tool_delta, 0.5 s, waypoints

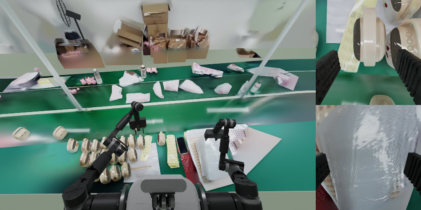R 450 1120 529, 3 100 1, 100 -3 -3, 80. L -185 1101 591, 8 90 -42, -99 1 -16, 61. Camera 1266, -1 77 64, 100 2 0

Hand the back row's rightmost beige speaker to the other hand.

R500500500 L499498557500500500459
